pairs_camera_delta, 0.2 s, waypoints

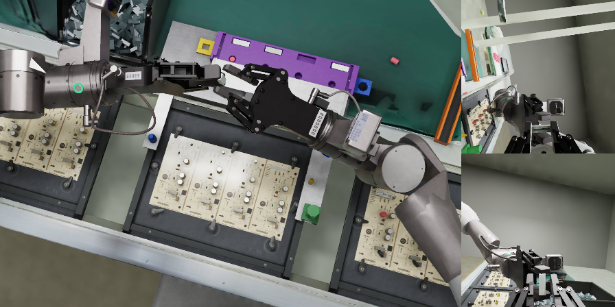R -4 -92 677, -88 -41 -26, 41 -91 5, 22. L -22 -99 684, 99 -4 -15, -15 -12 -98, 26. Camera 854, -2 -22 -98

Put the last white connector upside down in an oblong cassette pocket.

R: position x=+0 y=-1 z=+1 rotation rx=-0.1 ry=+0.4 rz=-0.1 grip=-6 | L: rotation rx=-0.1 ry=+0.1 rz=+0.0 grip=-7
